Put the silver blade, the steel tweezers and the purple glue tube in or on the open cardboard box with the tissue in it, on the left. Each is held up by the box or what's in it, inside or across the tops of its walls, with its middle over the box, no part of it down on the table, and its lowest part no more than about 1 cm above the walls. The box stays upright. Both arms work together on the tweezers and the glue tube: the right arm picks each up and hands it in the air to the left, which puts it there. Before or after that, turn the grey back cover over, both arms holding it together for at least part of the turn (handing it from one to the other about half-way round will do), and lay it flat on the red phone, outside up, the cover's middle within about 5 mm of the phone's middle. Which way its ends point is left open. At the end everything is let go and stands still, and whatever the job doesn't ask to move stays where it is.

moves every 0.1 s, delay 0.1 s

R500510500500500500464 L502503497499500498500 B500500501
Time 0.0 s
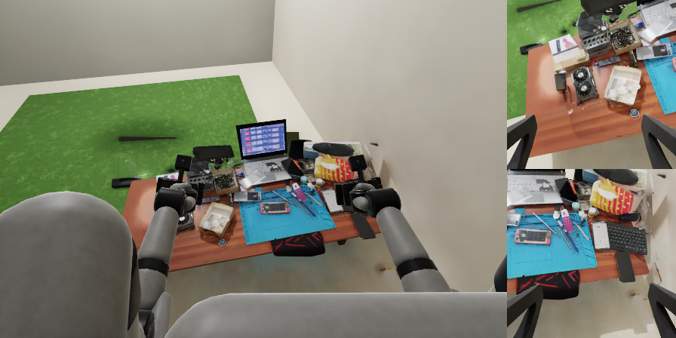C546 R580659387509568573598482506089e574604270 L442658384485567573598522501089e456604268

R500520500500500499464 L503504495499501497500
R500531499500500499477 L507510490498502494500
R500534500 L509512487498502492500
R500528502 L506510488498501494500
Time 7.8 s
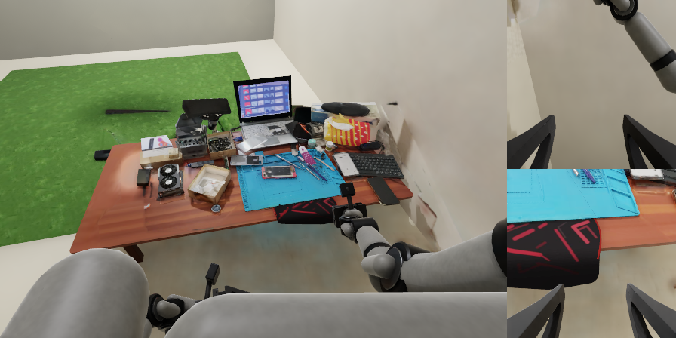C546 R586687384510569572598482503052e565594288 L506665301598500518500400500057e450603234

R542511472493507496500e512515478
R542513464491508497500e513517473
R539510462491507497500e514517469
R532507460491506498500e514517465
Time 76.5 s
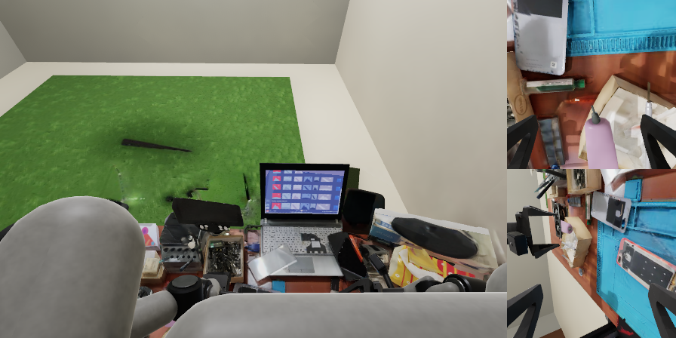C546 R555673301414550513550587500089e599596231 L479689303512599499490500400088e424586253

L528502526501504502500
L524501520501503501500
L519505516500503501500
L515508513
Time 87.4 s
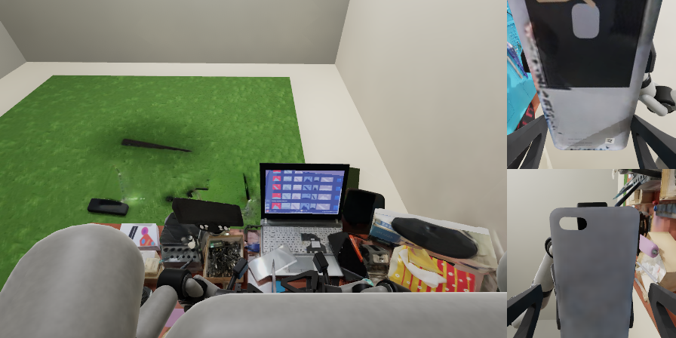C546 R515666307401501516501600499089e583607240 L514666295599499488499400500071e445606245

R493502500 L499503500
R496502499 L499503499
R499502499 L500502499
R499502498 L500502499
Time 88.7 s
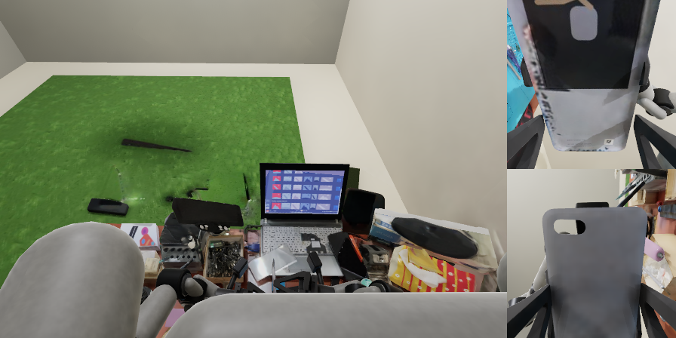C546 R512666307401501517500600499071e581608240 L513666295599499487499400500082e444605246

L500502499
hold
L500502499
L500502499
L496502500
L492502500
R501501499503498498490 L483501502
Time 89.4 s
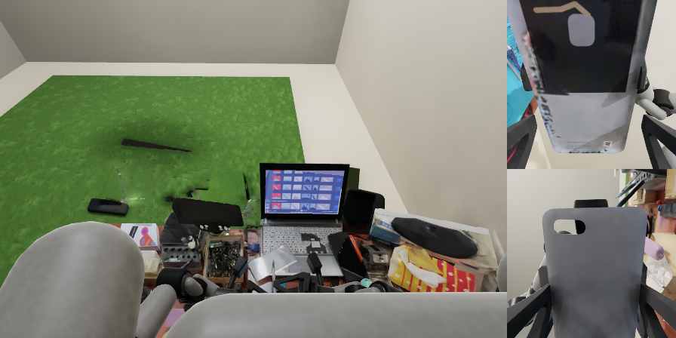C546 R512666307401501517500600499071e581608240 L513666296599499488499400500089e444605246

R502501499504496496490 L476501504501500502500
R503500499506493493490 L471502504501499506500
R506501500509492490490 L468502505501498508500
R507501501511491488490 L472502502501496511500e483491488
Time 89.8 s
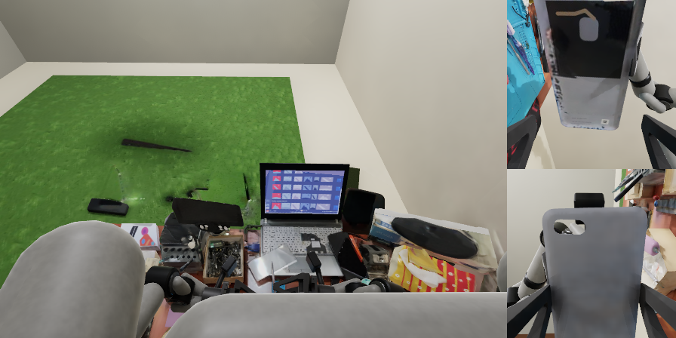C546 R512666306401505511506600504071e583607240 L504666297599504488504400499089e440603245

R507502500511490487490 L476504497501495514500
R507503498511489487490 L479505494501495516500
R508503499512489487490 L481505494501495517500
R508506495511489486490 L484504493501495517500
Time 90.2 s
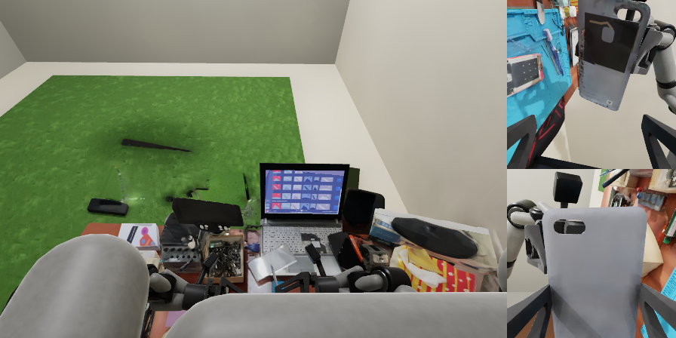C546 R515667305402521499521596521071e588604242 L494667298597525496525403497089e435600238

R508508492511489486490 L485504493501494517500
R507512487511489487490 L485504494501494516500
R507514485512489487490 L487503495501494515500
R507515483511489487490 L490502496501495512500
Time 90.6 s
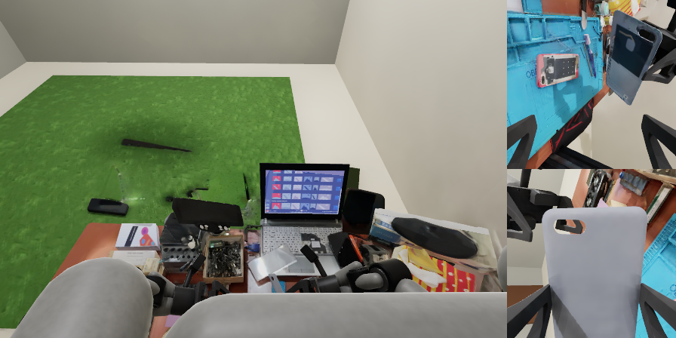C546 R517670301409540489533586540071e593601243 L486668297587549504549413498089e438601227

R507515482511490487490 L492502497501496510500e507502486
R507517481511490487490 L495502497500497507500e501500492
R506516480511489487490 L495501498500498505500
R506517479510489487490 L496501499
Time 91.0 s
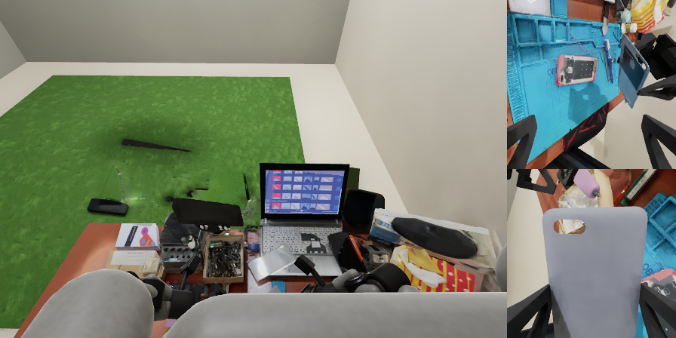C546 R520676294420558484540571558071e597598242 L483669296580560509560420501089e441602222

R507516481511490488490
R507516482511490488490
R506516480511490487490 Le492496501
R505515480511489488490 Le490495502
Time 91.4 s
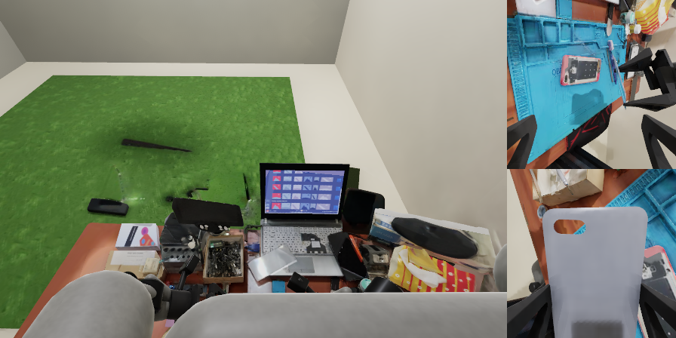C546 R523683286435574483541553574071e599595241 L482668296579561510561421501089e441602222

R505514481511489488490 L498502500
R507515482511490488490 L501502499
R506514483511490488490
R507515482511490487490
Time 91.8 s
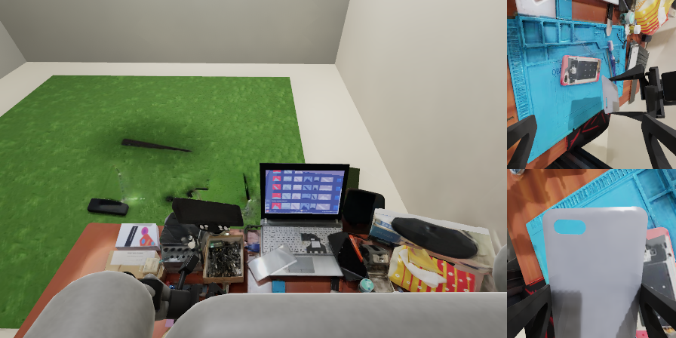C546 R525689279451586487536533587071e600594239 L482668296578561510562421501089e439600222

R507516481510490487490 Le490495503
R508517482510490487490 Le488494503
R508517482510490487490 L498502499
R504515490509492490490 L499501502
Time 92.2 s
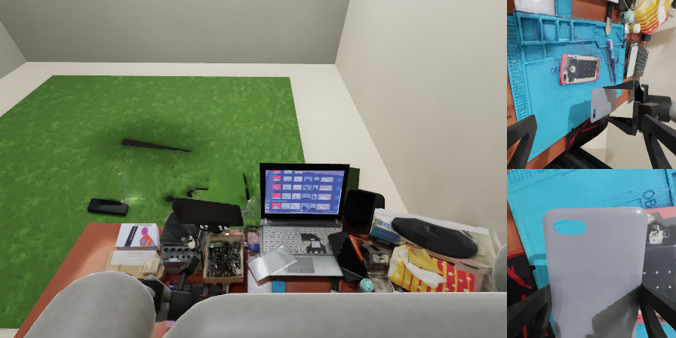C546 R528695271470595495526514596071e599594238 L482669295578561509561421501089e437599222

R504515495508493491490
R505515504506495493490
R502515508504497496490
R502512518503498498490 Le491495503
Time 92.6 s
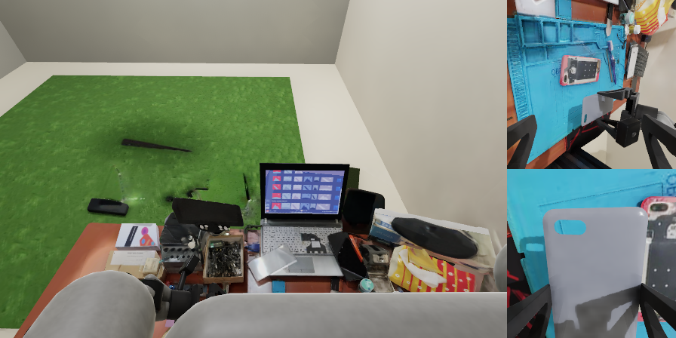C546 R530701267480598500518504598071e595597238 L482668296578561510561421501089e437599223

R502510520 Le490495503
R501508518 L498501499
R501506511
R500505507
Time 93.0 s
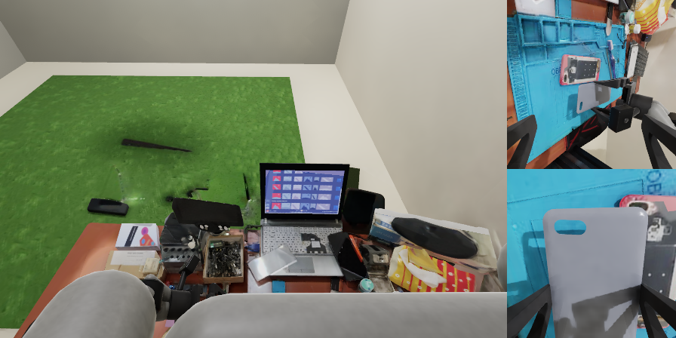C546 R530704273482598503517501598071e593599240 L482668296578561510561421501089e435598223

R500505507
R501505510
R500505510
R501503506 Le494497503
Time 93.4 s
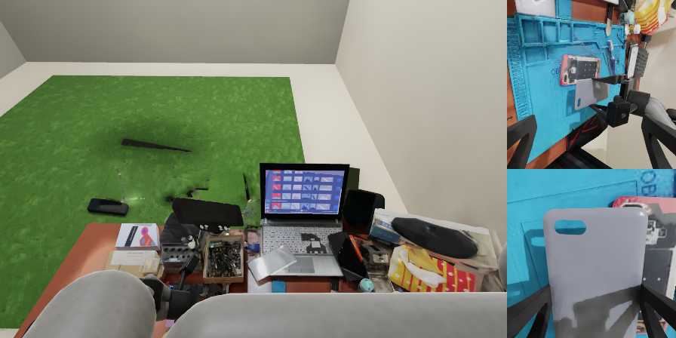C546 R530706275482598502517501598071e592599241 L482668296578561510562421501089e434597223

R501503505 Le493497503
R501504506 L500502499
R501503505 L500501501
R500501504
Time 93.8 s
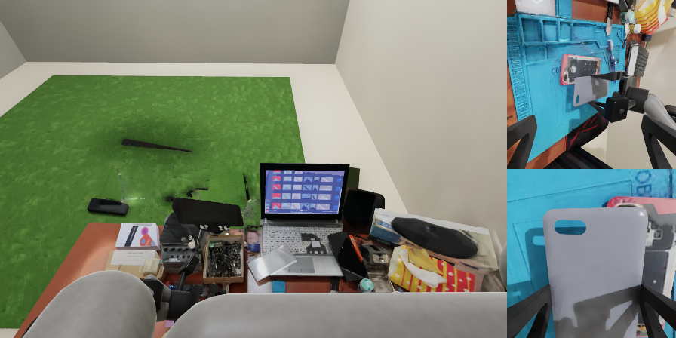C546 R531707277482598502517501598071e591600242 L482668296578561510562421501089e433597224

R500501502
R500501502
R500501501
R500501502
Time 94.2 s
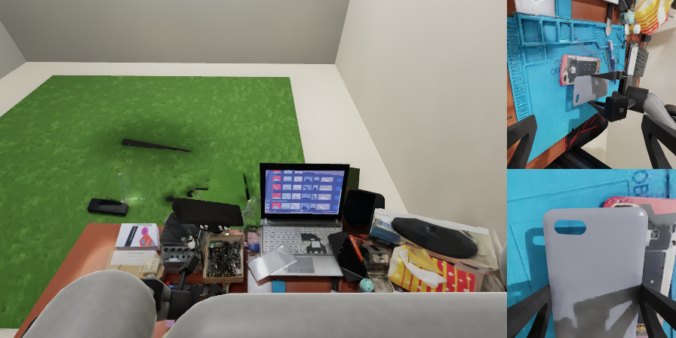C546 R531707277482598502517501598071e591600242 L482668296578561510561421501089e433597224

R500501502
hold
hold
hold
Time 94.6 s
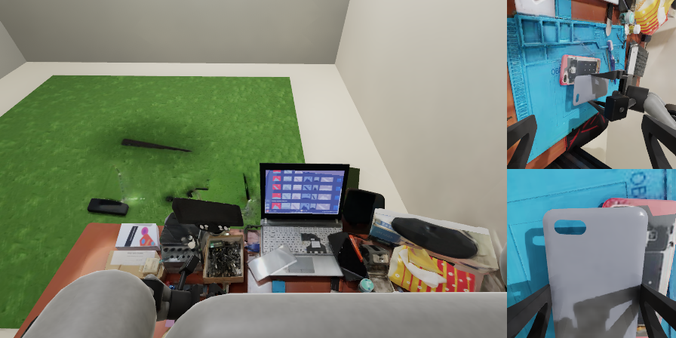C546 R530706278482598502517501599071e591600242 L482668296578561510561421501089e433596224

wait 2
R500502502
R500503504
R499506509501501500490
R499508512
R498509514500502500490
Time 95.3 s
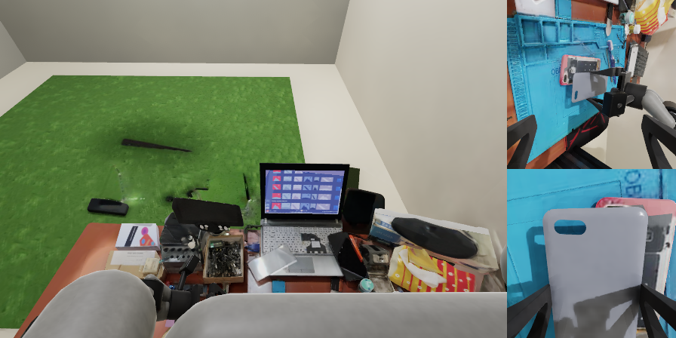C546 R531708280482598503518500598071e590601243 L482668296578561510561421501089e433596224

R498509516
R498507516501501501490
R498506513
R499506508
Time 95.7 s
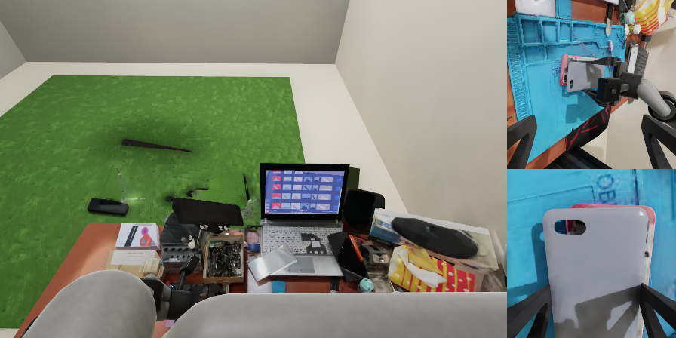C546 R530711286482598504519500598071e587603245 L482668296578561510561421501089e433596224

R499505506
R498503505
R499502503
R499501501500501500514
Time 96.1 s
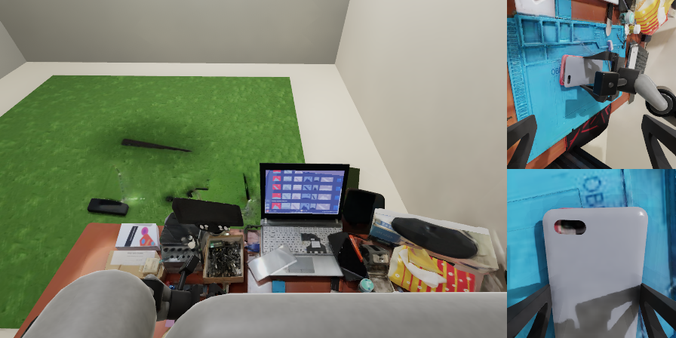C546 R530713288482598504520500598071e585603247 L482668296578561510561421501089e433596224

hold
hold
R500501498499500500492
R500501498499500500491
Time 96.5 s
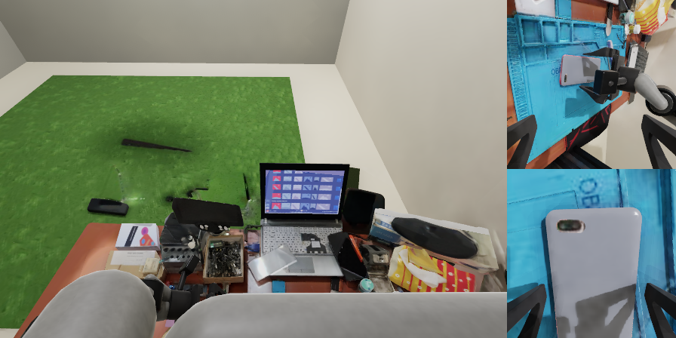C546 R530713289482598504520500598082e585603247 L482668296578561510561421501089e433596224

R500501499500500500494
hold
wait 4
R500501500500500500508
R499501499500500500508
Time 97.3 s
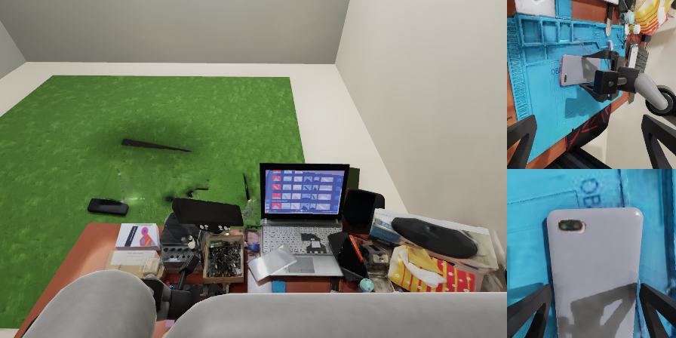C546 R530713289482598504520500598075e585603247 L482668296578561510561421501089e433596224

R500501500500500500505
hold
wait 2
R500499500500500500507
R499496500500500500507
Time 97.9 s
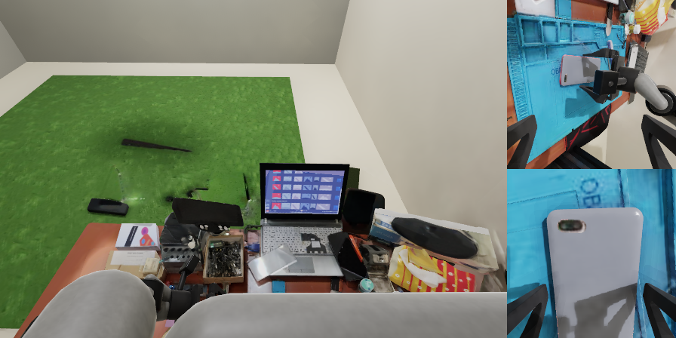C546 R530713289482598504520500598081e585603247 L482668296578561510561421501089e433596224

R500488501500500500506
R502483499
R508475498
R513469497
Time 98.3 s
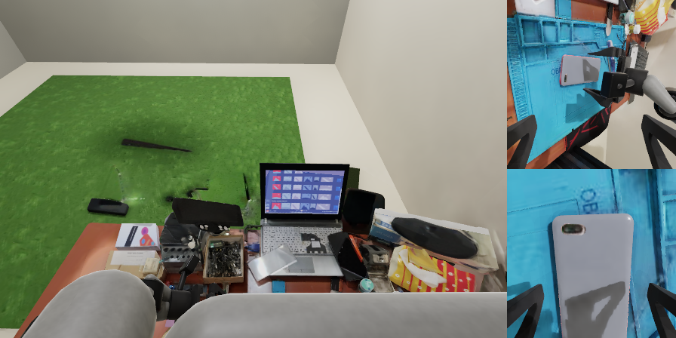C546 R529707289481598505520499598087e589601247 L482668296578561510561421501089e433596224

R517465496
R521464495
R520469495
R517474495
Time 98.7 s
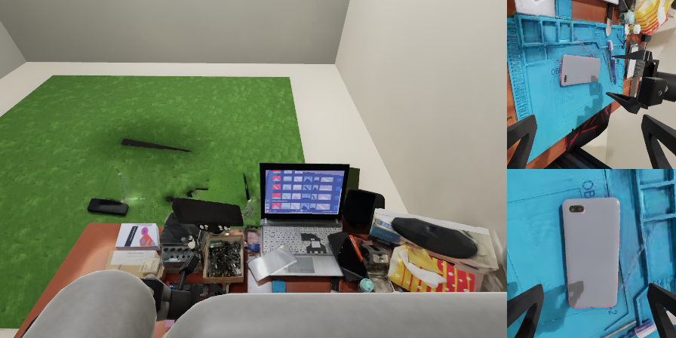C546 R535692288481598505520499598087e599594246 L482668296578561510561421501089e433596224

R512483495
R508489497
R505495498
R502498500
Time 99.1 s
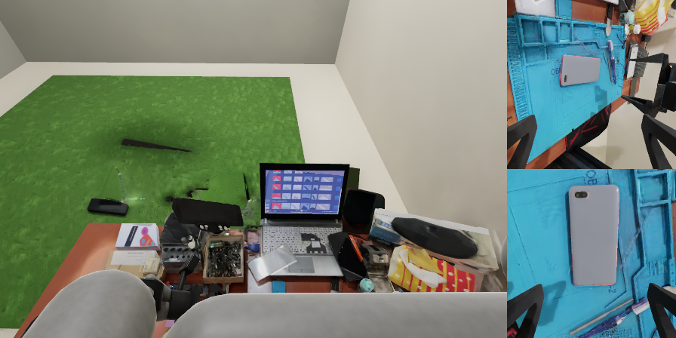C546 R539686286481598504520500598087e604588246 L482668296578561510561421501089e433596224

hold
hold
hold
hold
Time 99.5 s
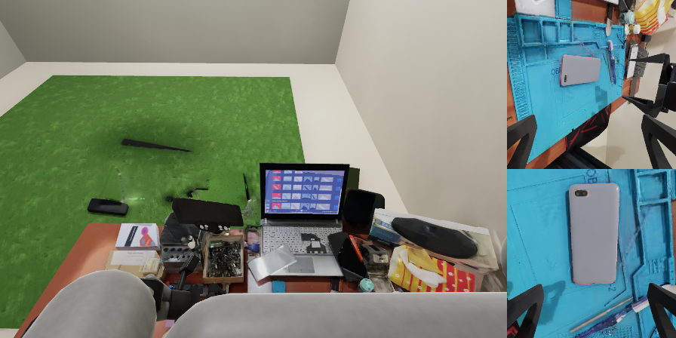C546 R539685286481598504520500598087e605588246 L482668296578561510561421501089e433596224

hold
hold
hold
hold
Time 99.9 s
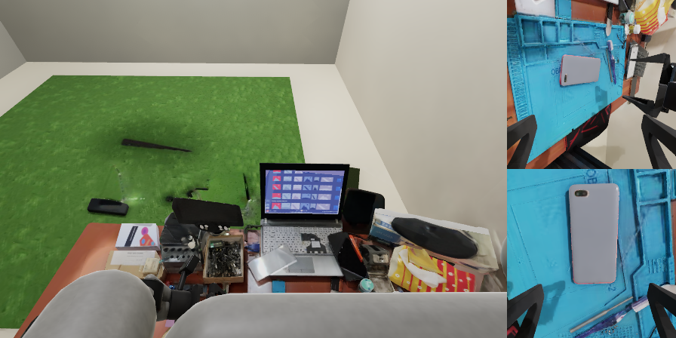C546 R539685286481598504520500598087e605588246 L482668296578561510561421501089e433596224

hold
hold
hold
hold
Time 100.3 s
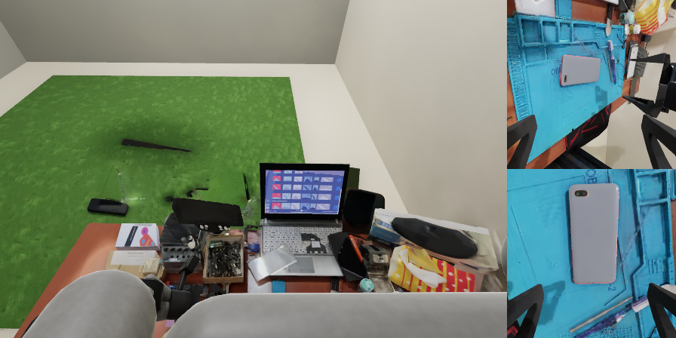C546 R539685287481598504520500598087e605588246 L482668296578561510561421501089e433596224

done
